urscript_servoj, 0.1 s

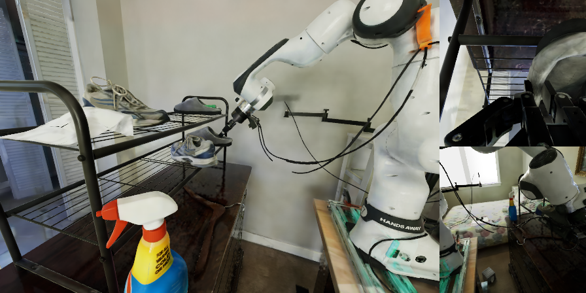R joints -1 8 -22 -124 60 158 -79, 625 -247 219, 63 5 -78, -10 100 -2, 17. Camera 324 576 405, 34 -90 -28, -93 -36 4
servoj([-0.0158, 0.1468, -0.3826, -2.1556, 1.0537, 2.7619, -1.3820])
rq_move(207)

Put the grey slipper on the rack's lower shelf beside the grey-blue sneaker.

servoj([-0.0251, 0.2129, -0.3693, -2.0880, 1.0987, 2.7407, -1.3899])
rq_move(255)
